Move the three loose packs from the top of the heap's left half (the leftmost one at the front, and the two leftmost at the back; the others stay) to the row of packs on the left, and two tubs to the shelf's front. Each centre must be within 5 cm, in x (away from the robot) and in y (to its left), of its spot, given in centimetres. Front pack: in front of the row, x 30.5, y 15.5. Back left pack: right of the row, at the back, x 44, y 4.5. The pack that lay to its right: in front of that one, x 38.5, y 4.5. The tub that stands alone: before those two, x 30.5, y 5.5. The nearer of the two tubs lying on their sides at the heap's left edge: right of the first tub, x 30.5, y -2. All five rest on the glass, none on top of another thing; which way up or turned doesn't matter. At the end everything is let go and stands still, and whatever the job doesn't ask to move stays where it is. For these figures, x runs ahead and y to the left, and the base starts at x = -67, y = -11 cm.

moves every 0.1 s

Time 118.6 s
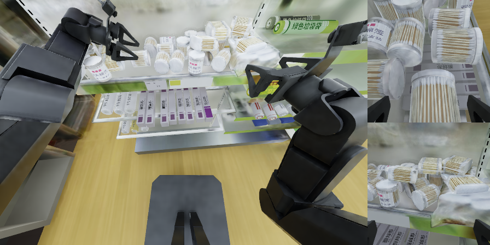C560 R550541321472507596596499529099e584604237 L453559370584552515511510401079e403546298

L502525497494499500500e499506497
L502524496494499500500e499505498
L496526496494499502500
L494523496495499501500
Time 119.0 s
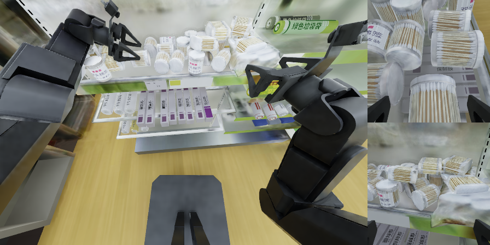C560 R550541321472507596596499529099e584604237 L455560370584552514511510401079e404546298

L494523496495499501500
L495522497494498500500
L495522497494498500500
L495522497495499501500
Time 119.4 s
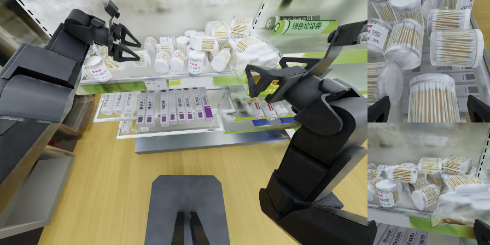C560 R550541321472507596596499529099e584604237 L455560370584552514510510401079e403546298

L495522497495499501500
L495522497495498501500
L495521498495498500500
L495521497495498500500
